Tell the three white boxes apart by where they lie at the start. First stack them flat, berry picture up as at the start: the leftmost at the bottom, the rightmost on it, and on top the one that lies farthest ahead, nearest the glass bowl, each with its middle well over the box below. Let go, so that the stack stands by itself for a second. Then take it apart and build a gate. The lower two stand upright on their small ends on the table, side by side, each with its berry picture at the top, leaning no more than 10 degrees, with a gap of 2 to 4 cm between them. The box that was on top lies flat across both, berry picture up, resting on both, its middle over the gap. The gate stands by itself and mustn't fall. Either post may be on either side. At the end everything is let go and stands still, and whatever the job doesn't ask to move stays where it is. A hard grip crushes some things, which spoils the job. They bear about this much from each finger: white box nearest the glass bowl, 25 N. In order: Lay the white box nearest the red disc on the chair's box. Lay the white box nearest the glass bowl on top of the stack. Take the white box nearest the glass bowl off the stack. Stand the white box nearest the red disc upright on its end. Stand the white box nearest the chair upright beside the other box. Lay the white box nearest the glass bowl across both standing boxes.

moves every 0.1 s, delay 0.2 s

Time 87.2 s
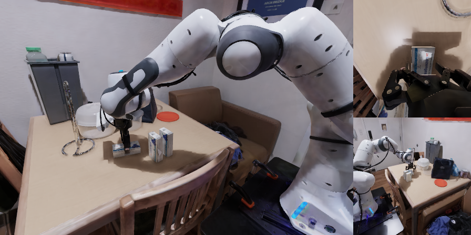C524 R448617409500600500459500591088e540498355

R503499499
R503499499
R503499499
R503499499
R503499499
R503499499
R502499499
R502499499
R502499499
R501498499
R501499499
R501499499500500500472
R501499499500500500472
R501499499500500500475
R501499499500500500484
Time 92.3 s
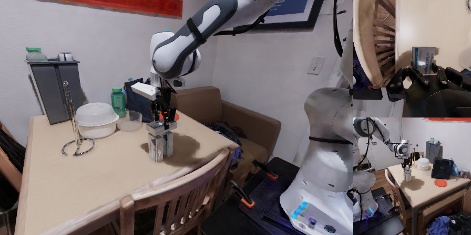C524 R489582405500600500431500572060e579459350

hold
hold
R499504501
R499508501
R499511501
R499514501
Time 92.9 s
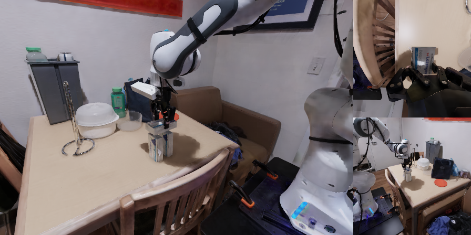C524 R488581405500600500431500572060e579460350

R499516501
R500518501
R499517500
R499515499
R499512499
R498509498
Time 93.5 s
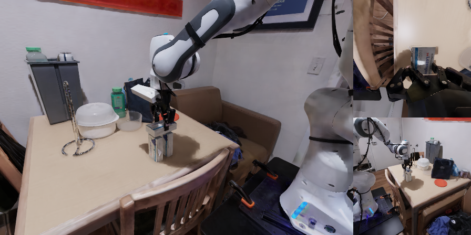C524 R489584406501600502431499572060e578460350

R498508498
R498507498
R498507498
R499507498
R499506499
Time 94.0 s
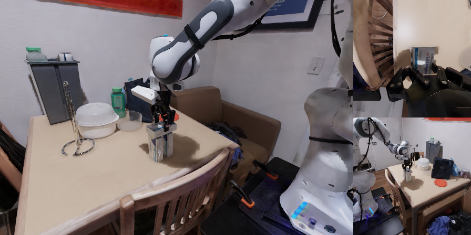C524 R488585406501600501431500573060e577461350

R500503500
hold
hold
hold
hold
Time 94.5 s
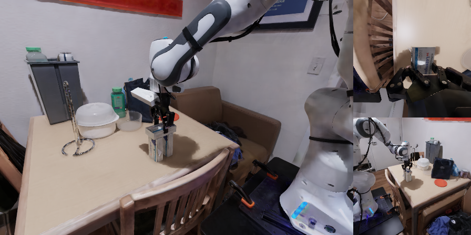C524 R488587406500600500432500573060e576461351

hold
R500499499500501500528
R500499499500501500528
R500499499500501500525
R500499499500501500517
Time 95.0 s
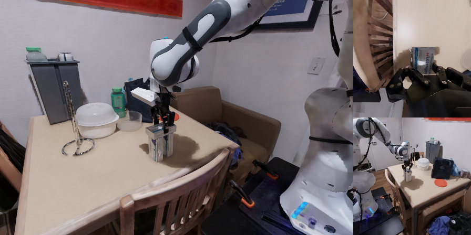C524 R488587406500600500431500573072e576461351

R500499499500501500508
hold
hold
hold
hold
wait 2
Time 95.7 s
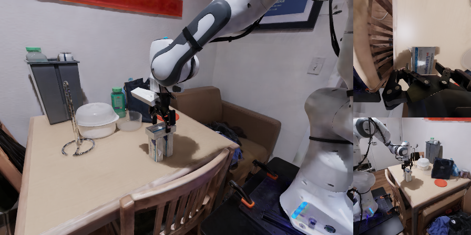C524 R488587406500600500432500573088e576461351

hold
hold
hold
R500488500
R500477500
R500461500
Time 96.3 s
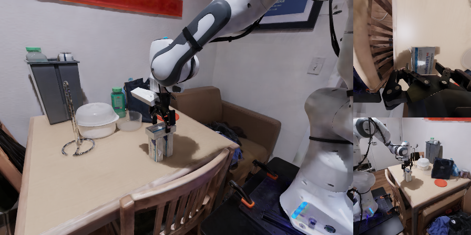C524 R488587406500600500432500573088e577461351

R502447500
R504446501
R506450501
R507468502
R507484503500499497500
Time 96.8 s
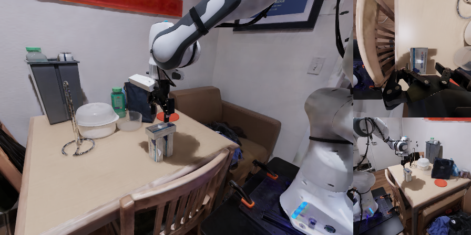C524 R486571405498600500432499573088e583458351

R507496503501499496500
R506501504501499496500
R505502504501499496500
R504502504501499497500
R503501504501500497500
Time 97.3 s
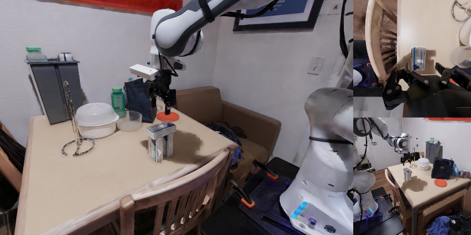C524 R487566405498600499432500573088e587457351

R501501504
R499501503
R498502503
R498502502
hold
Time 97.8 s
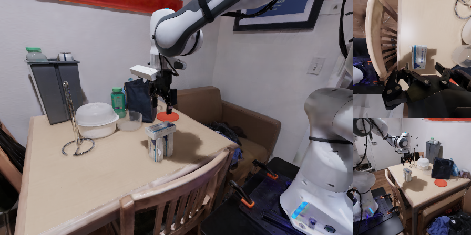C524 R488566406501600500432501573088e586457351

hold
hold
hold
hold
hold
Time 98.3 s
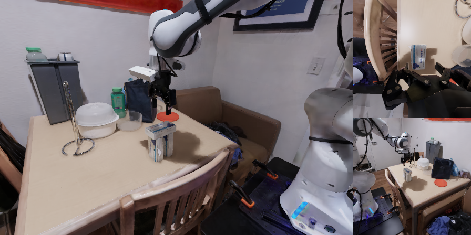C524 R488567406501600500432501573088e585457351

hold
hold
hold
hold
hold
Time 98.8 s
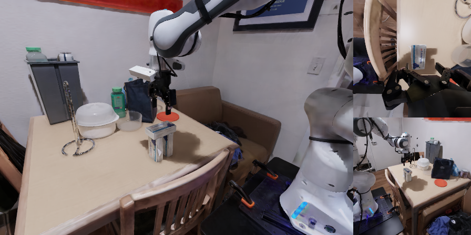C524 R488567406501600500432501573088e585457351

hold
hold
hold
hold
hold
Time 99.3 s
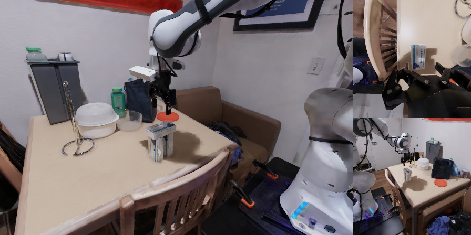C524 R488567406501600500432501573088e585457351

done
